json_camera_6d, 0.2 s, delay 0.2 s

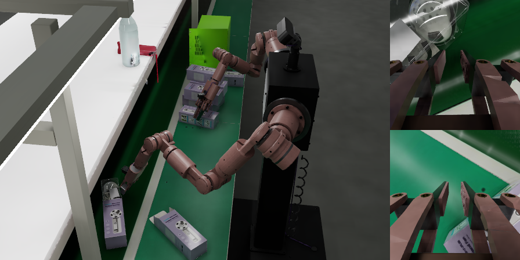R 11 -68 2212, -45 87 18, -49 -41 77, 19. L -295 252 1855, -39 60 70, 51 -49 71, 24. Camera 1291, 0 -83 -56
{"right": {"position": [0.011, -0.068, 2.212], "rotation": [-0.747, -0.253, -0.615, -0.491, -0.414, 0.767], "gripper": 0.019}, "left": {"position": [-0.295, 0.252, 1.855], "rotation": [-0.767, -0.632, 0.113, 0.508, -0.489, 0.709], "gripper": 0.024}}

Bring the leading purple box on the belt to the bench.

{"right": {"position": [0.009, -0.061, 2.209], "rotation": [-0.710, -0.237, -0.663, -0.558, -0.385, 0.735], "gripper": 0.004}, "left": {"position": [-0.317, 0.250, 1.856], "rotation": [-0.767, -0.633, 0.103, 0.499, -0.489, 0.715], "gripper": 0.009}}
